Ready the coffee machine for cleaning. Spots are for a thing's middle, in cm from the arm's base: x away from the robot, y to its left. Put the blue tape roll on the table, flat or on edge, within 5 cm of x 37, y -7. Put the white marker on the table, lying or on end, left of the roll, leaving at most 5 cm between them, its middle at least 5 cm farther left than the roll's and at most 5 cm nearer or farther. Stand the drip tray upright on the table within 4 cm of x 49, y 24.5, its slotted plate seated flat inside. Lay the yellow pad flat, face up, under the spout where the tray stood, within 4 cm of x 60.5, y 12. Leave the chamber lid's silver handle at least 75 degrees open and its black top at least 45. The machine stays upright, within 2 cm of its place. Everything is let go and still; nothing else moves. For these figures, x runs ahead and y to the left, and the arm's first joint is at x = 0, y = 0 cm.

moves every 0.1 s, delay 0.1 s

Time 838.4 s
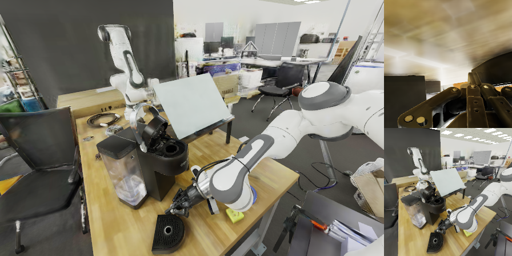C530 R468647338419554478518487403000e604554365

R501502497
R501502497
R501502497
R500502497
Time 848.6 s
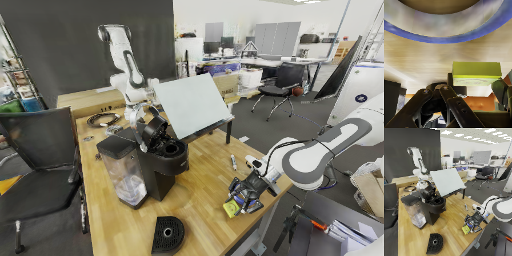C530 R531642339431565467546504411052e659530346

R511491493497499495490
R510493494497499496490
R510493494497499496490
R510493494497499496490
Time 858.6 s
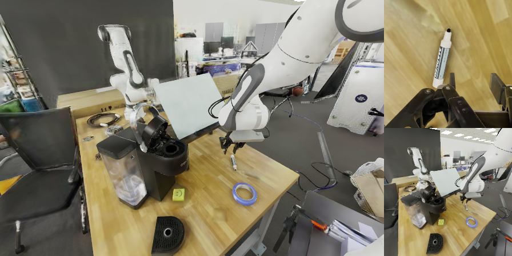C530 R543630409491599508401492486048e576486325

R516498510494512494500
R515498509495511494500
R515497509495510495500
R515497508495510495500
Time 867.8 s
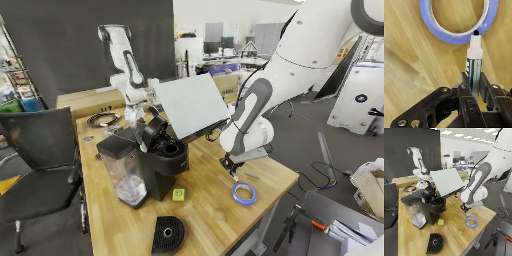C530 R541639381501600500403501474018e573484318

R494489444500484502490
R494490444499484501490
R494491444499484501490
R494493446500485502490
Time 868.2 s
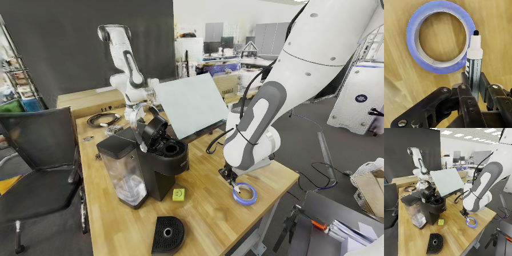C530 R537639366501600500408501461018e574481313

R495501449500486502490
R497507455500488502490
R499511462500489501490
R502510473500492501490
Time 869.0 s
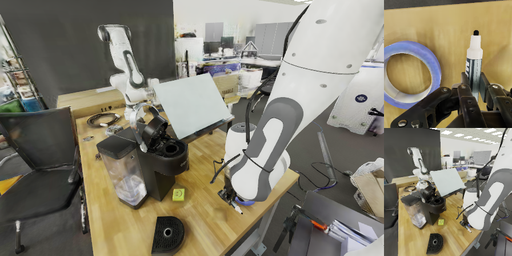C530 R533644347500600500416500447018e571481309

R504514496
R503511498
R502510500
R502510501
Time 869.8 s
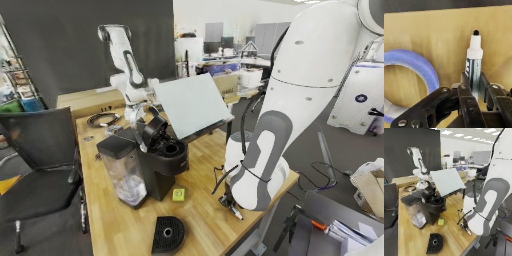C530 R534650346501600500416501446018e567485312

R501501501499499501519
R502500501500499501510
R502500500
R502500500
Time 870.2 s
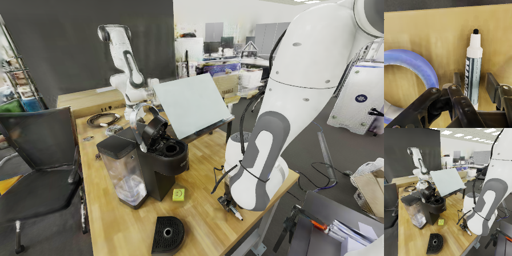C530 R533651346500600500416500446037e566486313

R502500499
R502500499
R502500499
R502500499
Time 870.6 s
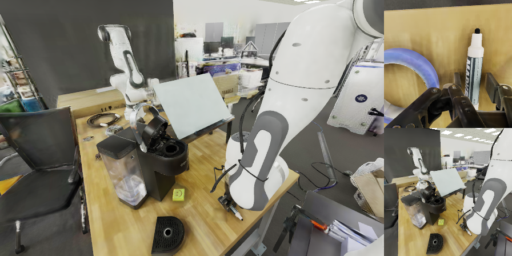C530 R533651346500600500416500445036e567486313

R502500499
hold
hold
hold
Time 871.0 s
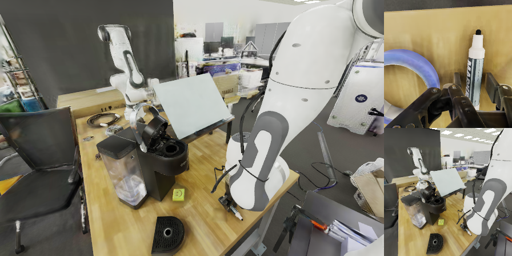C530 R534651346500600500416500445036e567486313

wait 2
R500488500
R500476500
R500458500500500500540
R501442498499500500540
R502429495498500499540
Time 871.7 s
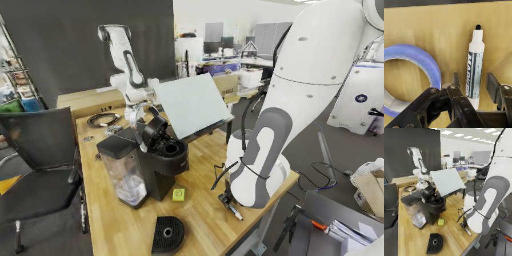C530 R533647348499600501416500445043e570483311

R503421492498500499539
R504424490498501499530
R506430489498502499520
R507451489499502499511
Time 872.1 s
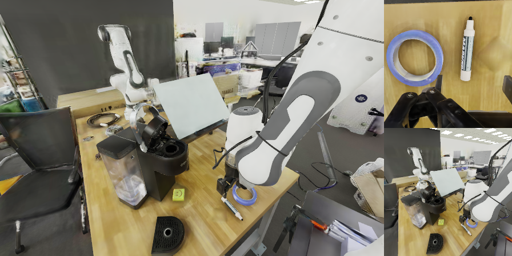C530 R532628349499600501418500443081e584473302

R508470490
R508486491499502498500
R508495493499502498500
R507497495499502497500
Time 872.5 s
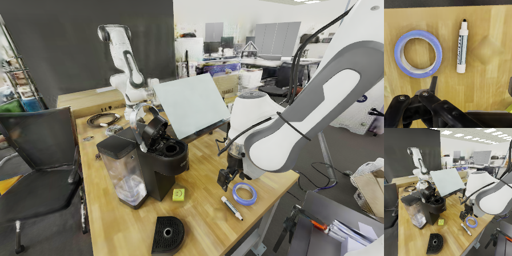C530 R532619347498600501418498443087e595469297

R505497497499502497500
R503496497499502498500
R501496498
R500496500
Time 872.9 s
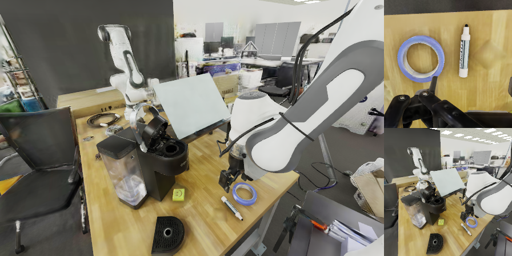C530 R534619346500600500417500445087e596469297

R500498500
hold
hold
hold
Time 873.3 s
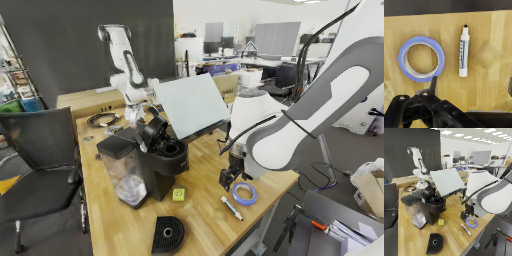C530 R534618346500600500416500445087e597469296

hold
hold
hold
hold
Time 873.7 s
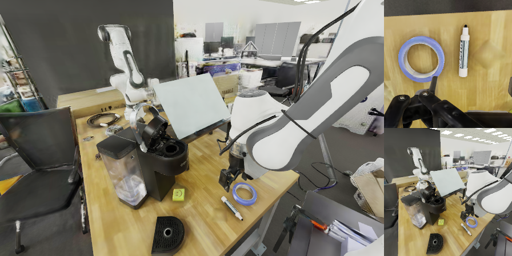C530 R534618346500600500416500445087e597469296

hold
hold
hold
hold
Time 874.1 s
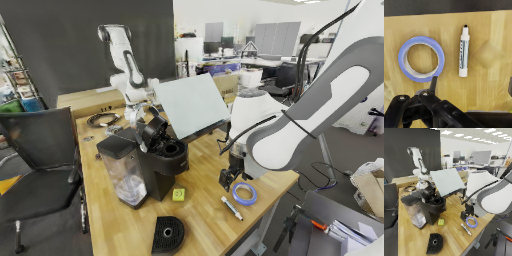C530 R534618346500600500416500445087e597469296

hold
hold
hold
hold
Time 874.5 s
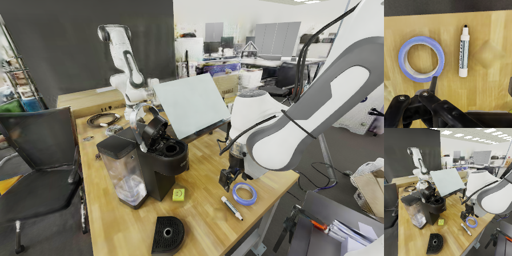C530 R534618346500600500416500445087e597469296

done
